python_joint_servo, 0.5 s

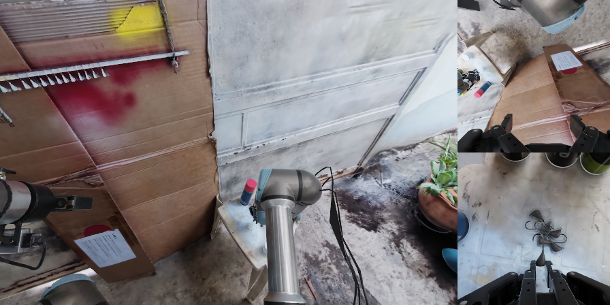R joints 86 -11 87 -163 -88 -133, 607 -200 48, -6 4 -100, -77 -64 2, 17. L joints 50 -147 114 -79 -71 -37, 260 374 864, 48 2 -88, -2 100 2, 88. Camera -40 -14 1371, 68 -1 -73, -2 -100 0
right.servo_j([1.505, -0.194, 1.516, -2.837, -1.530, -2.326])
right.gripper.move(0.017)
left.servo_j([0.877, -2.573, 1.992, -1.371, -1.242, -0.643])
left.gripper.move(0.088)

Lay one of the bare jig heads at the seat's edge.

right.servo_j([1.548, -0.222, 1.683, -2.981, -1.562, -1.481])
right.gripper.move(0.000)
left.servo_j([1.016, -2.507, 2.319, -1.836, -1.404, -0.606])
left.gripper.move(0.048)
